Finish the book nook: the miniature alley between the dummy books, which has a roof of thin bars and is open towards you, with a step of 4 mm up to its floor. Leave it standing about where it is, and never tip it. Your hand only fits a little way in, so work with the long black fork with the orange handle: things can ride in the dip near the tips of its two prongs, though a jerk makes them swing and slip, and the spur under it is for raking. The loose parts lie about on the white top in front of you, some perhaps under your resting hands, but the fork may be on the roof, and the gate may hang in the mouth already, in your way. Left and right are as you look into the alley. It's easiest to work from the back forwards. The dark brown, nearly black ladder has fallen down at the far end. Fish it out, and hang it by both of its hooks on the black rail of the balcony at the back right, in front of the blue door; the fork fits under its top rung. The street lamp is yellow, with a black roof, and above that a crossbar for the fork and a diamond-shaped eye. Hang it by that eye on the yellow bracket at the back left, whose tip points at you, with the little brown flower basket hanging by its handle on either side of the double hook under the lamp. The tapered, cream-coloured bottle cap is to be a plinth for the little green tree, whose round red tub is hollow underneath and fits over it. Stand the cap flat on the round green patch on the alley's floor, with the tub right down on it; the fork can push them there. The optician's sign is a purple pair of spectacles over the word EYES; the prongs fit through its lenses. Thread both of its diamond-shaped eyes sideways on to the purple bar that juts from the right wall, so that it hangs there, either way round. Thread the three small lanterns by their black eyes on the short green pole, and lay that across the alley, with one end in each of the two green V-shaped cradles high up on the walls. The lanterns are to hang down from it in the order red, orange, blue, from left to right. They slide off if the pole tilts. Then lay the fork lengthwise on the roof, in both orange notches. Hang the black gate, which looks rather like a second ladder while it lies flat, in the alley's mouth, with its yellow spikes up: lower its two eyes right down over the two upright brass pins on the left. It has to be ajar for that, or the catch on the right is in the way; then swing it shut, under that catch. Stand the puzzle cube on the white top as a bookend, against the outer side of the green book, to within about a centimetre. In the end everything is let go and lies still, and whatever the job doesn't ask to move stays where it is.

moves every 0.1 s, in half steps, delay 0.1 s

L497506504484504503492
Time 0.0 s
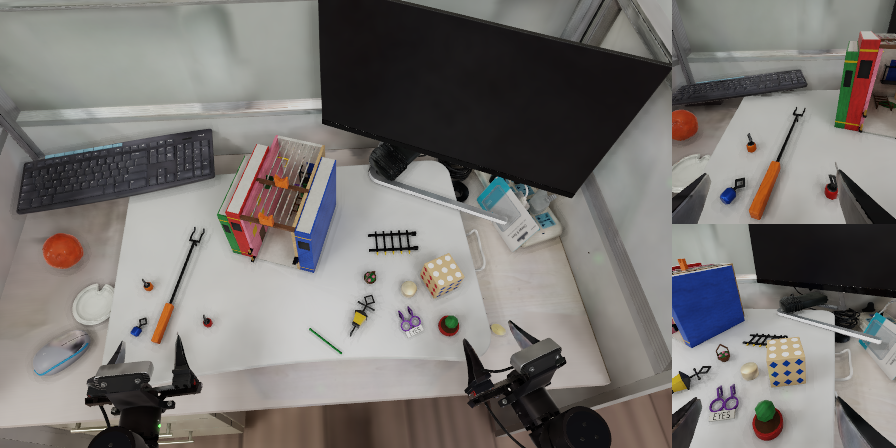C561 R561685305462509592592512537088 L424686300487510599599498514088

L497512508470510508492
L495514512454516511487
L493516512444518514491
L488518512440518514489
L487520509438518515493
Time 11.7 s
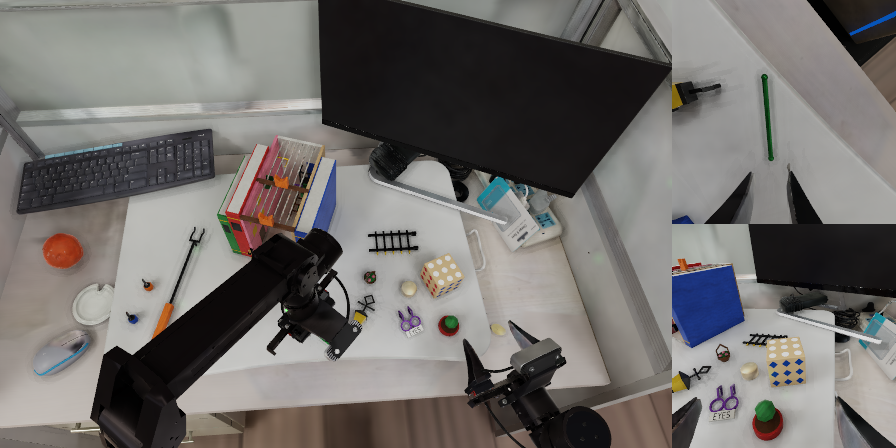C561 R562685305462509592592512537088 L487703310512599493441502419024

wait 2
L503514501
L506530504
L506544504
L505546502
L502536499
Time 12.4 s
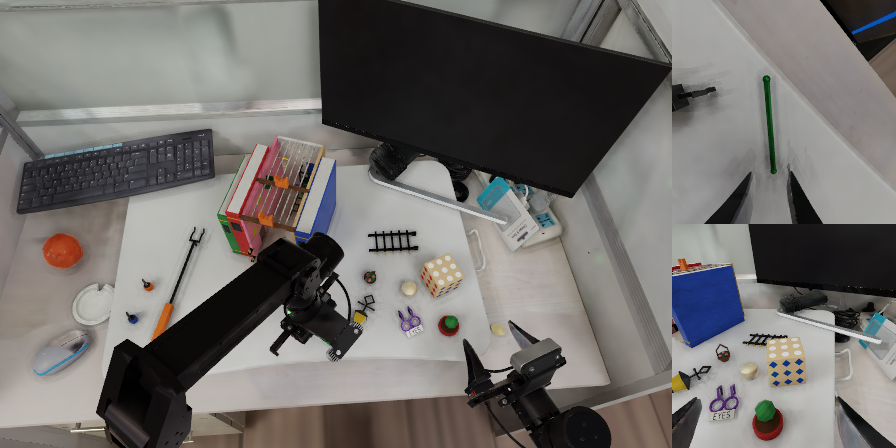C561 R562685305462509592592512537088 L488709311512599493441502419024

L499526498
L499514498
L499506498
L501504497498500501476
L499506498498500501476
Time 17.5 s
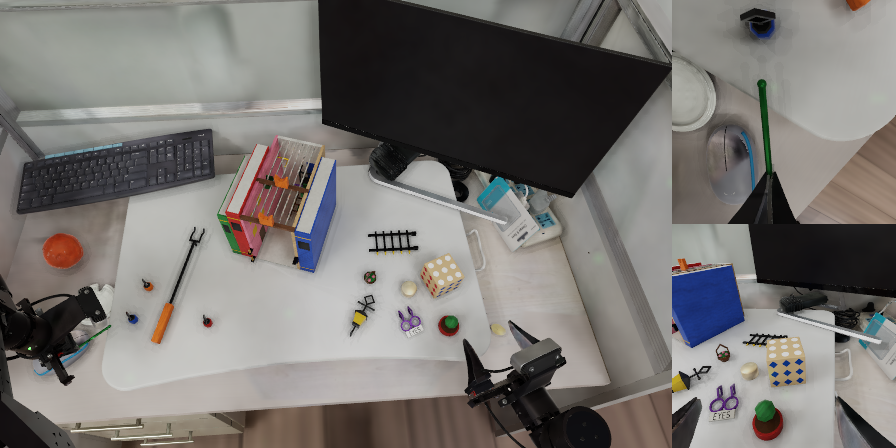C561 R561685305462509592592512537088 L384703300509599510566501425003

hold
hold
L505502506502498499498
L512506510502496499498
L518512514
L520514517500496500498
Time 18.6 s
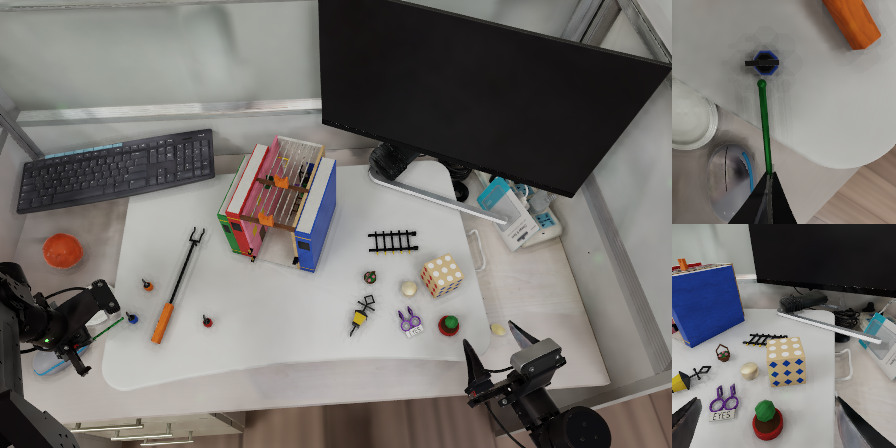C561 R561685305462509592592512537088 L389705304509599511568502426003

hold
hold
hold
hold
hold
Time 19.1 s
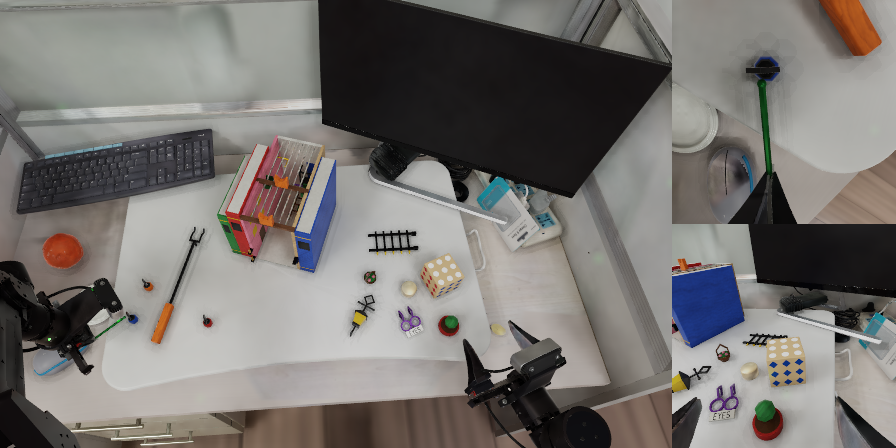C561 R561685305462509592592512537088 L390705304509599511568502427003

hold
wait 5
L504500503
L507500505
L508500507
L505500506500502500498
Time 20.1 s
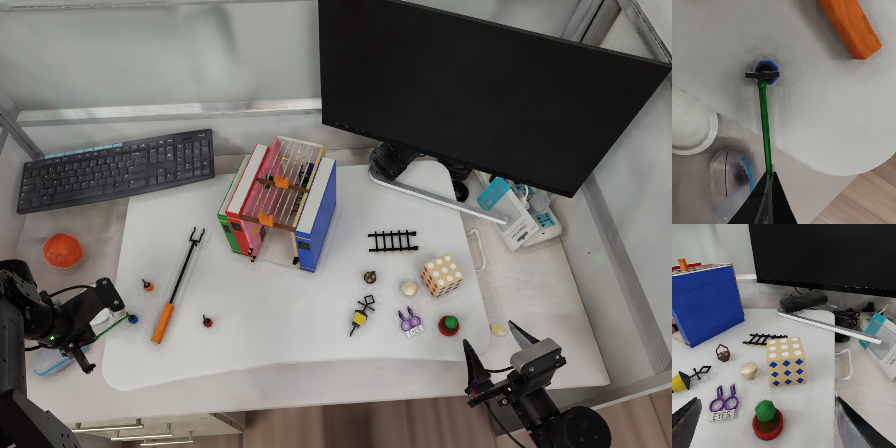C561 R561685305462509592592512537088 L391705305509599511568502427003

L505500506
L506502508
L507502510
L507502510
L504500507
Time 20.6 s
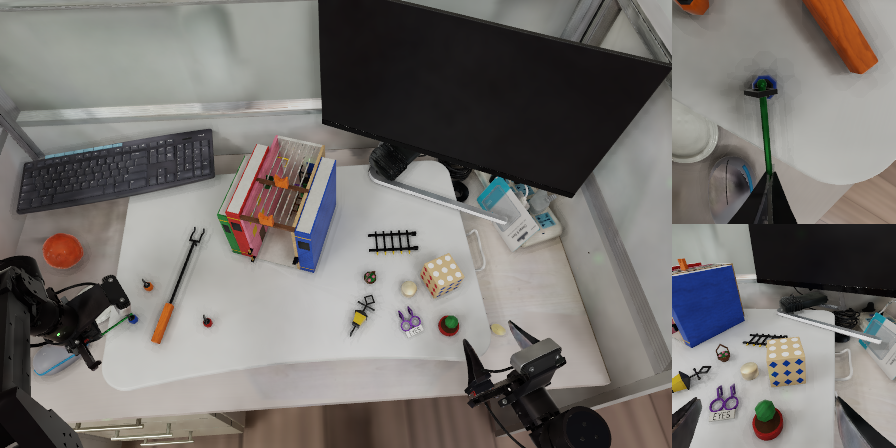C561 R561685305462509592592512537088 L392705306509599510567502426003

L500500504
L498494501
L500488500
L502482499
L501480497
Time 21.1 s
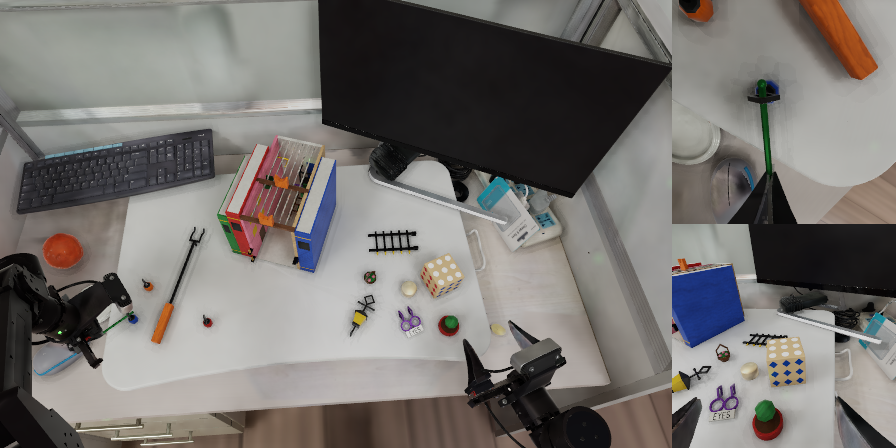C561 R561685305462509592592512537088 L393705307509599510567502426003

L499476503
L497472508
L487488533500506500498
L477510554499510498498
L480518550499508498498
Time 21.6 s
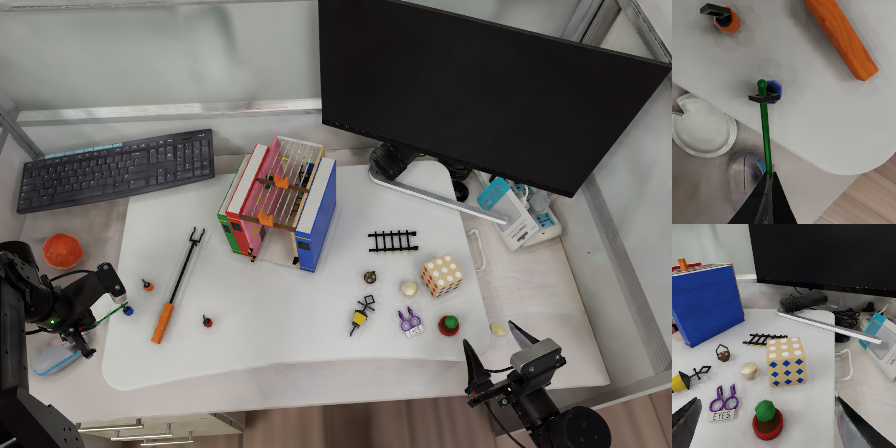C561 R561685305462509592592512537088 L391701311508599511566503425003

L485512538
L495502521
L499500507
hold
hold
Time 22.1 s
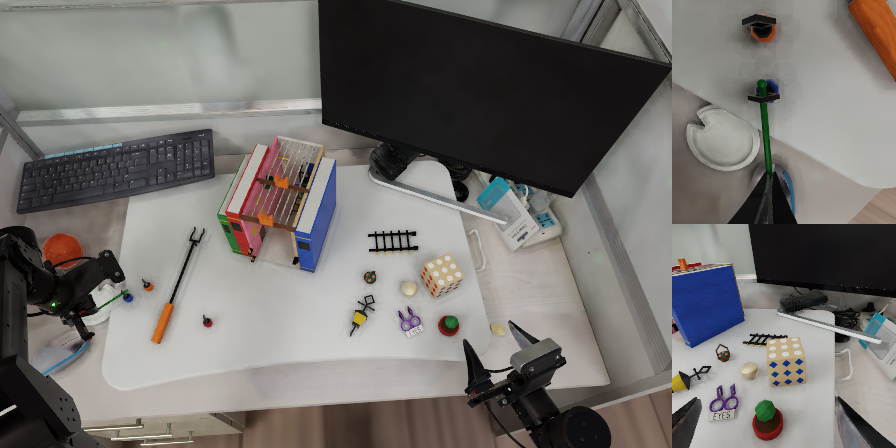C561 R561685305462509592592512537088 L388703317509599510564502424003

hold
hold
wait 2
L509500509
L517502516
L520504519
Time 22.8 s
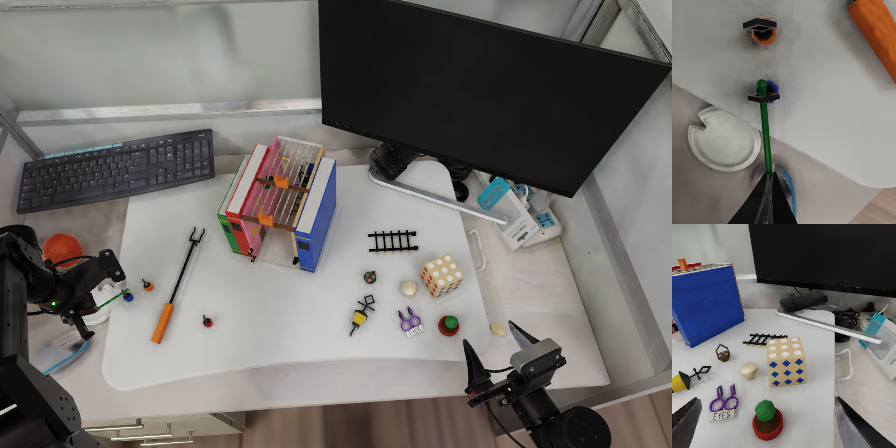C561 R561685305462509592592512537088 L389703318509599510564502423003

L520506517
L511510513
L502514508
L503512505
L504506504
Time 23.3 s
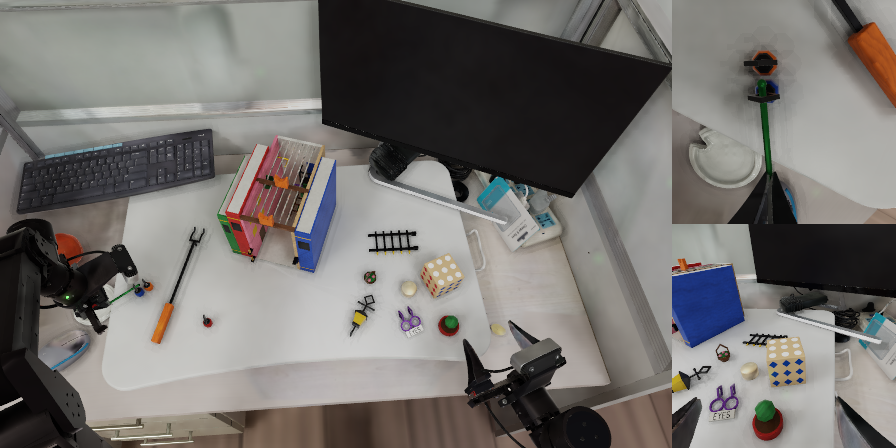C561 R561685305462509592592512537088 L392705321510599510563502423003

L504502504
hold
hold
hold
hold
hold
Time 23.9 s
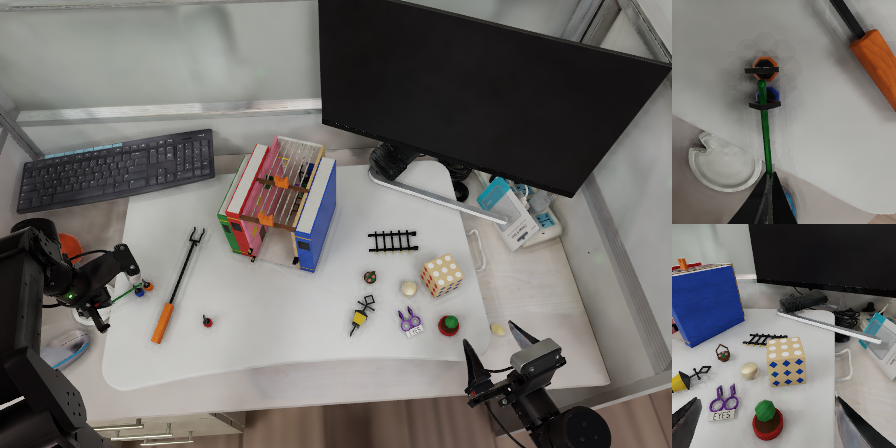C561 R561685305462509592592512537088 L393705321509599510564502423003

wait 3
L503500501
L506500504
L507498505
L507498505
L505500506
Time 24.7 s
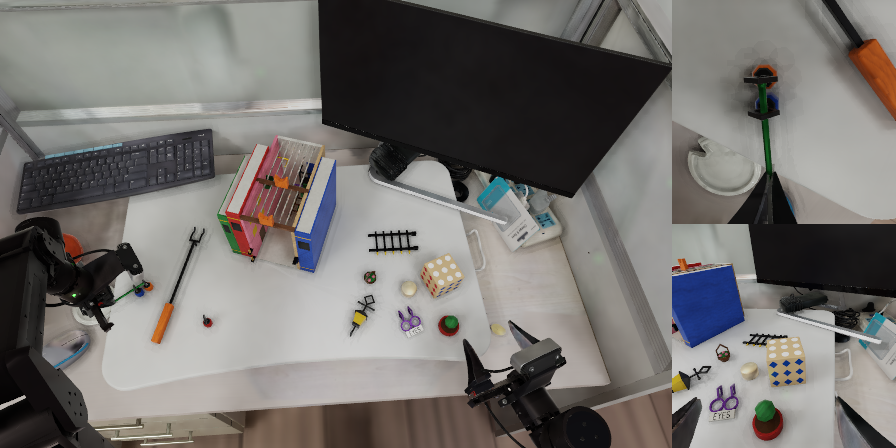C561 R561685305462509592592512537088 L394705322510599510564502423003

L506500508
L506502508
L506500508501502502498
L503500505
hold
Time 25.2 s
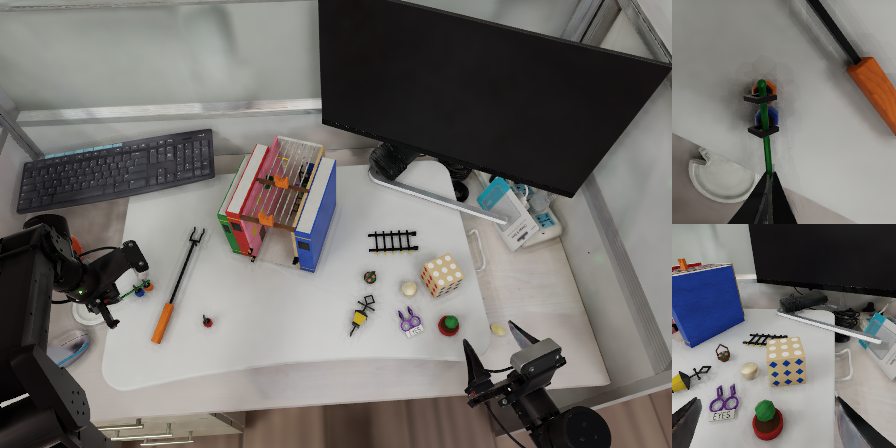C561 R561685305462509592592512537088 L396706323510599510563502423003

L496494500
L497488499
L497482499
L498480496
L500474496
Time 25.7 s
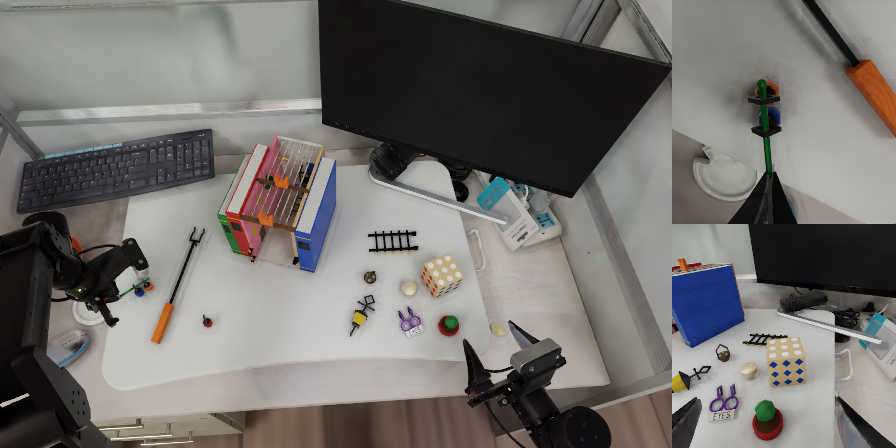C561 R561685305462509592592512537088 L396704324510599510563502423003

L500468496
L513460485498506501498
L524454472498510501498
L544464454501518502498
L558478445503524501498
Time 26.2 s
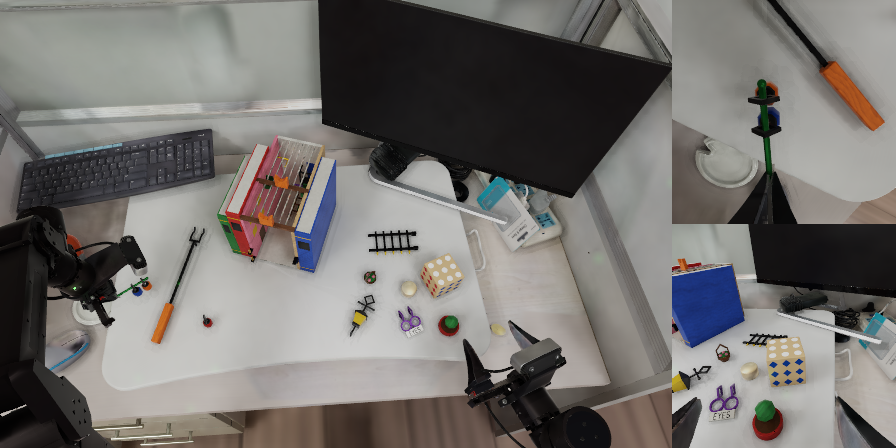C561 R561685305462509592592512537088 L400697320510599510561502420003

L562500440501526502498
L563512442503524501498
L551524455504520503498
L540528467504516503498
L524530481503510501498
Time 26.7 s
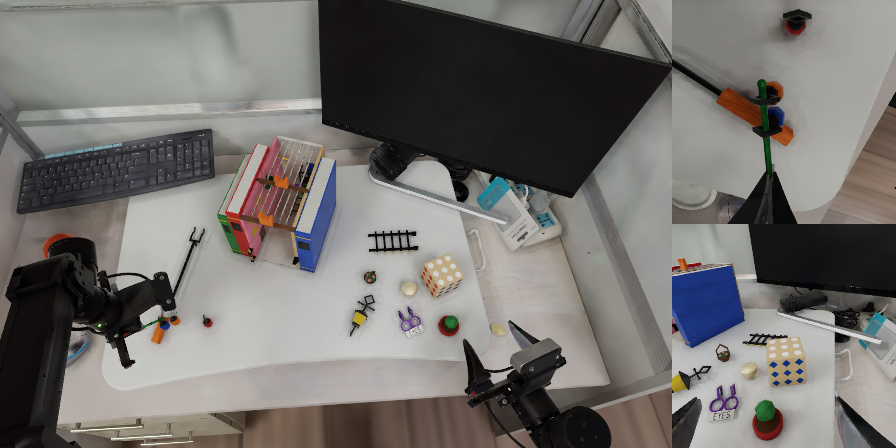C561 R561685305462509592592512537088 L415700306512599508545502411003

L515524486501506502498
L506512495
hold
hold
hold
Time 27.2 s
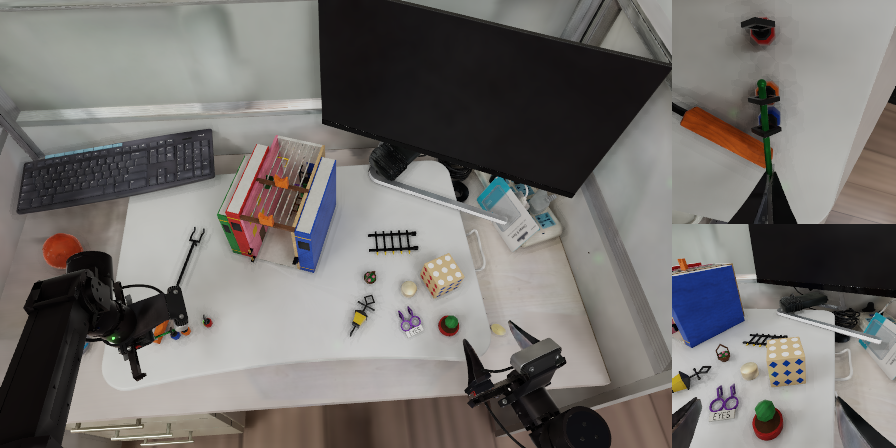C561 R561685305462509592592512537088 L417703304512599508543502410003

hold
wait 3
L509500505
L518502509
L525502514
L526504516
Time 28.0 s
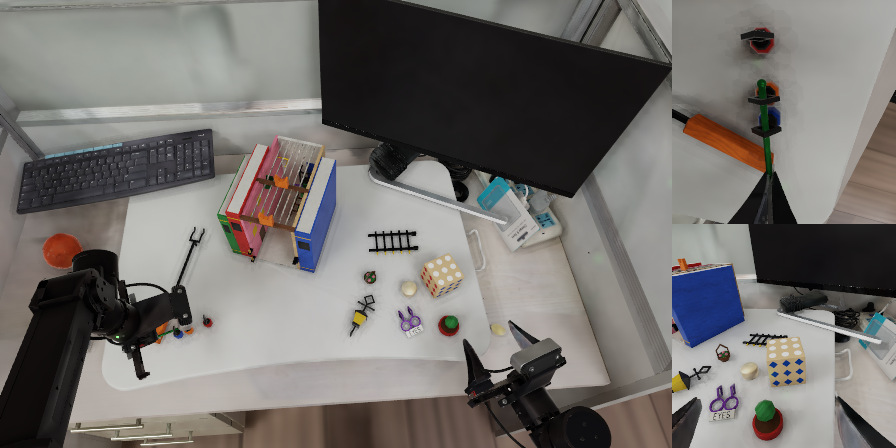C561 R561685305462509592592512537088 L419703305511599508542503409003

L515510513500500500498
L506514508
L502512504
L505508502
L504504500
